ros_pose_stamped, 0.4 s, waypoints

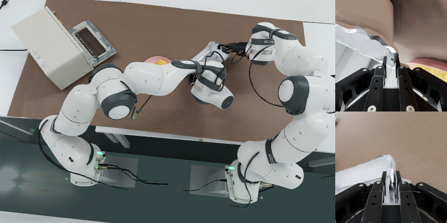R 644 -238 61, 37 76 -54, 67 -62 -41, 17. L 488 -91 61, 72 44 -53, -67 62 -40, 17. Camera -145 -10 1166, 32 2 -95, 10 -99 1
right_pose: {position: {x: 0.6436, y: -0.2375, z: 0.0607}, orientation: {x: -0.836, y: -0.263, z: -0.332, w: 0.348}}
right_gripper: {position: 0.0171}
left_pose: {position: {x: 0.4876, y: -0.0911, z: 0.0614}, orientation: {x: -0.435, y: 0.760, z: 0.011, w: 0.483}}
left_gripper: {position: 0.0167}

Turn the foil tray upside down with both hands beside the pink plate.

right_pose: {position: {x: 0.6450, y: -0.2422, z: 0.0649}, orientation: {x: -0.837, y: -0.260, z: -0.333, w: 0.348}}
right_gripper: {position: 0.0162}
left_pose: {position: {x: 0.4867, y: -0.0906, z: 0.0597}, orientation: {x: -0.435, y: 0.762, z: 0.011, w: 0.480}}
left_gripper: {position: 0.0162}
